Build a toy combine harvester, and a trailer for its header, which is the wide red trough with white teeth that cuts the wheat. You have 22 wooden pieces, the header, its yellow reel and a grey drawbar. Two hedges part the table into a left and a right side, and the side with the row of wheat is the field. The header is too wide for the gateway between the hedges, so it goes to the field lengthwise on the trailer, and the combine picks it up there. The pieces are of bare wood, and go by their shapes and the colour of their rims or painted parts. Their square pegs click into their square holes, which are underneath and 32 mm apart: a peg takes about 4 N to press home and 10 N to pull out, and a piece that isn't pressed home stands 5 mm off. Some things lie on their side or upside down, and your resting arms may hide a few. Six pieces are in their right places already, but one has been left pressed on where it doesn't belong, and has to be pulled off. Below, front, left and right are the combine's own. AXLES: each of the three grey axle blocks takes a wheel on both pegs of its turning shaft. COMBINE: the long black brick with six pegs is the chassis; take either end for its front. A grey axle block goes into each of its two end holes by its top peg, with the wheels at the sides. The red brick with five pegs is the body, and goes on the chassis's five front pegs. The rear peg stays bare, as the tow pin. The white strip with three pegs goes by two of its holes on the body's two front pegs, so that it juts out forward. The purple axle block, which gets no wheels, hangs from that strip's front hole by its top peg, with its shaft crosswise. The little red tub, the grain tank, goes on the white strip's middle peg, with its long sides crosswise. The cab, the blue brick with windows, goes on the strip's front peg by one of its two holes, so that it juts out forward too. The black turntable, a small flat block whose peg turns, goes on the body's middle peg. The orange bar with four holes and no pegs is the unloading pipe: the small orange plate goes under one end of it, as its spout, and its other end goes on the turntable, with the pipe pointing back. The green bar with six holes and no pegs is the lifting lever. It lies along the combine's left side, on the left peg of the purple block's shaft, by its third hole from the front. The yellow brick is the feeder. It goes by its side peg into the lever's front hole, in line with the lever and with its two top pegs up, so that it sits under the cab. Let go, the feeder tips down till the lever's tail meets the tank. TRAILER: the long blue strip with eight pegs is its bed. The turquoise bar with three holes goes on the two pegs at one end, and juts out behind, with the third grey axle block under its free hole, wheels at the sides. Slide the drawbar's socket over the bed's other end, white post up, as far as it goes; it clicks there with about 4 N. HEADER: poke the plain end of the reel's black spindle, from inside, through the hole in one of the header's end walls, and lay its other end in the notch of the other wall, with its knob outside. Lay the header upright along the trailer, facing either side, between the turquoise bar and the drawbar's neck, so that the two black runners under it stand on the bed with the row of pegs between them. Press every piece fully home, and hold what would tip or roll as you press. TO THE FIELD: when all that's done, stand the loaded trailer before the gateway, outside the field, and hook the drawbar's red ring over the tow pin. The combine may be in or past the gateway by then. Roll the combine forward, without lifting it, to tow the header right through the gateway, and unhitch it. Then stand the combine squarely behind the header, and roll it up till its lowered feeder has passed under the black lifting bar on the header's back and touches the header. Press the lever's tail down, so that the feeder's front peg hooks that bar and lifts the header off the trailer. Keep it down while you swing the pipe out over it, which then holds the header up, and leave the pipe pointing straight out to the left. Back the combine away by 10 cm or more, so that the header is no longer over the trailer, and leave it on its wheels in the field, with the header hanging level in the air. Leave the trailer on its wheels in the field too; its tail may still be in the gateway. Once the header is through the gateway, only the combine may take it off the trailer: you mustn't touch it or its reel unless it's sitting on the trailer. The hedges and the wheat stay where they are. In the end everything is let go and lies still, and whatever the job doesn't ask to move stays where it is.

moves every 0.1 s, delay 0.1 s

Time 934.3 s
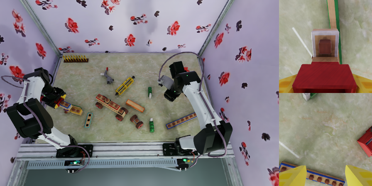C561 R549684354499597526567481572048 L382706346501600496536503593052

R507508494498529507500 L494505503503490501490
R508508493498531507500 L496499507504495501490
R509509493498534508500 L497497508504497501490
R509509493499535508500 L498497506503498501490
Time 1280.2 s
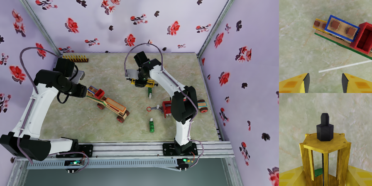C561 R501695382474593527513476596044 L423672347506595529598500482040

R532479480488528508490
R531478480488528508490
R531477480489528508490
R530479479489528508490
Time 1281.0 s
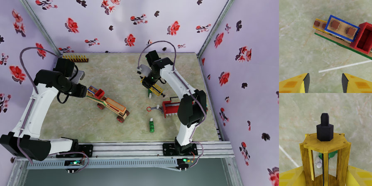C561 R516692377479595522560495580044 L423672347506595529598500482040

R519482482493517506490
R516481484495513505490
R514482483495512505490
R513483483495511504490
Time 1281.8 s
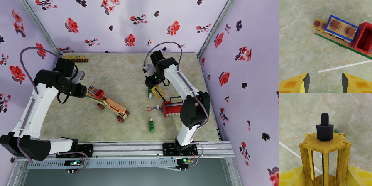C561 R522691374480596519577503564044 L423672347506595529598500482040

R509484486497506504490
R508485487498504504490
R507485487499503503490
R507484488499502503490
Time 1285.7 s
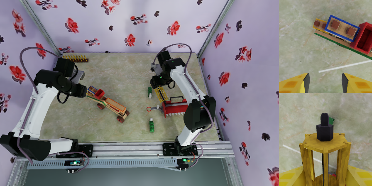C561 R530688369481597516592512537044 L423672347506595529598500482040

R520494478490527505490
R519493478490528505490
R519494477490528505490
R518493477491528505490
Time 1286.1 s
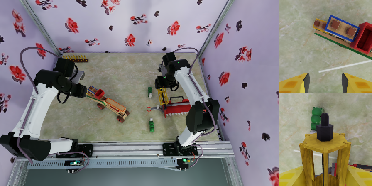C561 R536688366482597513598516513044 L423672347506595529598500482040

R518494477491528505490
R517495477491528505490
R517496477490528505490
R517496477490528504490
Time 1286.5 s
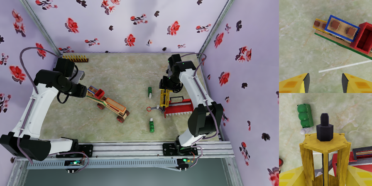C561 R542688362482598511596519482044 L423672347506595529598500482040

R516497476490528504490
R515497475490528504490
R515497475490528504490
R515498475490528504490
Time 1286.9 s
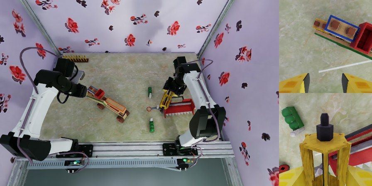C561 R547689358483598508589519458044 L423672347506595529598500482040

R515499475490528504490
R514500475490528503490
R513500475490528503490
R513500475490528503490
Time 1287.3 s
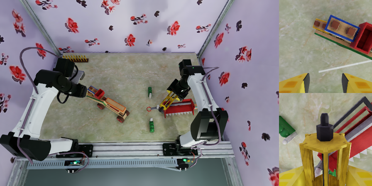C561 R552690354482598505574517434044 L423672347506595529598500482040

R514502475490529503490
R514503475490529503490
R513504475490528503490
R513505476490528504490
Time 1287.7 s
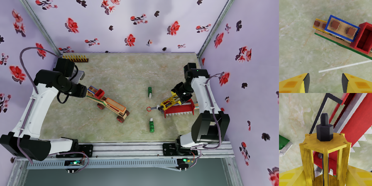C561 R557692349482598503552512416044 L423672347506595529598500482040

R514508476490528503490
R514509478490526503490
R510506482493520503490
R508505487495514502490
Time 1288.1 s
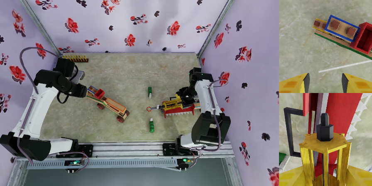C561 R563697344480598498526503403044 L423672347506595529598500482040

R506505490497510502490
R506505493498508502490
R506505495499506501490
R505504496500505501490
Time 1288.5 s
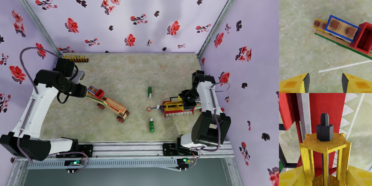C561 R565699342480598496518500402044 L423672347506595529598500482040

R504505496500505501490
R505505496500505501490
R505504497500505501490
R503502497500503501490
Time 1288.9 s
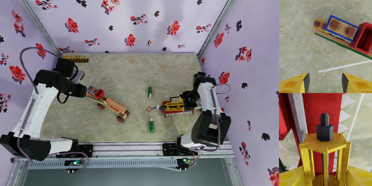C561 R567701342479598496514499401043 L423672347506595529598500482040

R501500497
R500499497
R500499497
R500499497
R500499497
R500499497
R500499497
R499499497
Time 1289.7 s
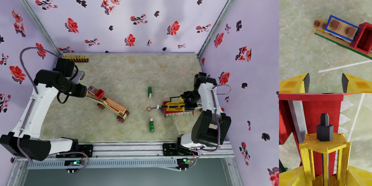C561 R567701342479598497513500401043 L423672347506595529598500482040

R498499497
R498500497
R499500497
R499499497
R499499497
R499499497
R501499498
R503500498
R504500499
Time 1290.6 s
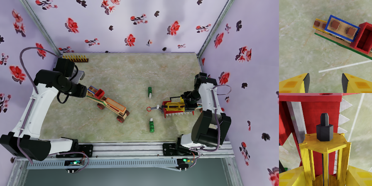C561 R568702342479598497512500401043 L423672347506595529598500482040

R505500500
R503500500
hold
hold
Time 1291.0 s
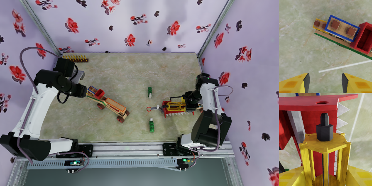C561 R569702341479598498510500400043 L423672347506595529598500482040

hold
hold
R500501501
hold
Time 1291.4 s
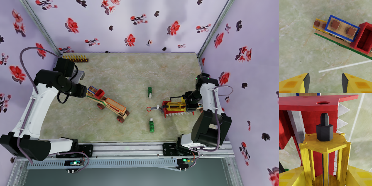C561 R569702341479598498511500401043 L423672347506595529598500482040

hold
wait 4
R500498501
R500498501
hold
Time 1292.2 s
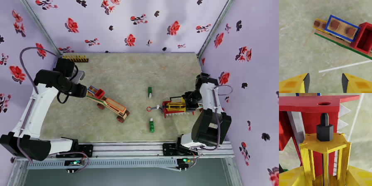C561 R569702342479598497512499401043 L423672347506595529598500482040

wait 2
R500500500
R502500500
R503500500
R505501500
R505501499
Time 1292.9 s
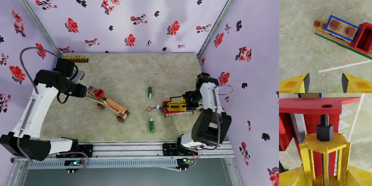C561 R570702342478598497512500401043 L423672347506595529598500482040

R505501499
R504501499
R504501499
R503500499
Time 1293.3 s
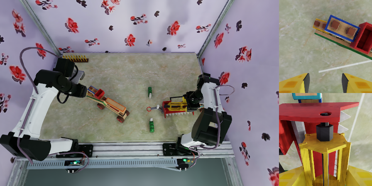C561 R571702342478598497512500401043 L423672347506595529598500482040

R502500499
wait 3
R501501499499500498490
R501502499499500497490
R501503499499500494490
R501504499499500493490
R502506499500500491490
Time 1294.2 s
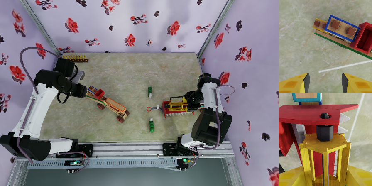C561 R572702342479598497512499401043 L423672347506595529598500482040

R501506500500500489490
R502507500501501489490
R502507499502502488490
R503507500503502489490
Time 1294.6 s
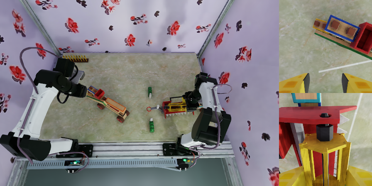C561 R572704342487599495513497401043 L423672347506595529598500482040

R502506500503502488490
R502505500503502489490
R503505500503502489490
R503504500503502492490
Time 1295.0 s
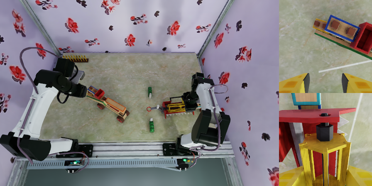C561 R571705342493600496513496401043 L423672347506595529598500482040

R503503500503502494490
R504504500503501494490
R503504500503501494490
R504504500503501494490
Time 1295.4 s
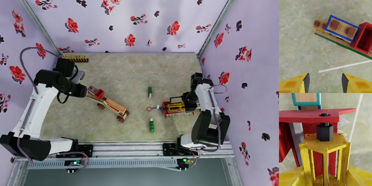C561 R571705342494600496513497401043 L423672347506595529598500482040

R504503500502501494490
R504503500502501494490
R504503500502501494490
R504503500502501494490
R504504500502501494490
R504503500502501494490
R504504500502501495490
